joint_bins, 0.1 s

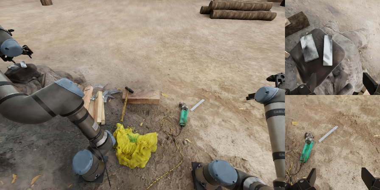R joints -110 -67 -107 -71 99 -18, 368 -621 552, 45 0 -89, 0 -100 -1, 88. L joints -33 -106 -57 -78 85 8, 520 899 653, 34 36 -87, 73 -68 0, 88. Camera -123 54 1096, 66 3 -75, 6 -100 2

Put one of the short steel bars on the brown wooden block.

128 128 128 128 128 128 255 128 128 128 128 129 128 255
